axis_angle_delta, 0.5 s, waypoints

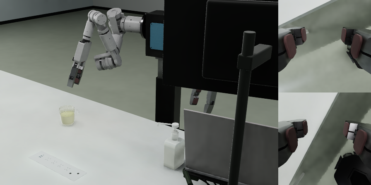R 488 -442 55, 26 -21 -94, -94 -27 -20, 101. L 558 418 100, 18 -13 -98, -58 -82 0, 102. Base. Camera 2237 962 867, -82 -44 -37, -47 88 0

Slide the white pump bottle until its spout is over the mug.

right position: 16.3 3.9 5.3; rotation: -0.59 -0.53 0.61 30.1
left position: 14.8 -0.2 0.4; rotation: -0.36 -0.86 0.37 20.7
base: 0.0 0.0 0.0
